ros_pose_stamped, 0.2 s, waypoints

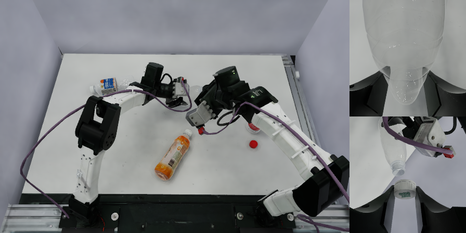R 358 -101 257, 50 48 -72, 42 59 69, 29. L 458 -37 87, 11 -91 -40, -94 3 -33, 49. Camera -157 9 958, 51 0 -86, 0 -100 0
right_pose: {position: {x: 0.3577, y: -0.1013, z: 0.2568}, orientation: {x: 0.307, y: 0.875, z: 0.334, w: 0.170}}
right_gripper: {position: 0.0290}
left_pose: {position: {x: 0.4584, y: -0.0372, z: 0.0872}, orientation: {x: 0.512, y: -0.661, z: 0.470, w: 0.281}}
left_gripper: {position: 0.0495}

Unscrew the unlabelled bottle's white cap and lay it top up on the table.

right_pose: {position: {x: 0.3192, y: -0.1252, z: 0.2402}, orientation: {x: 0.323, y: 0.880, z: 0.310, w: 0.157}}
right_gripper: {position: 0.0000}
left_pose: {position: {x: 0.4229, y: -0.1019, z: 0.1183}, orientation: {x: 0.511, y: -0.607, z: 0.505, w: 0.339}}
left_gripper: {position: 0.0069}
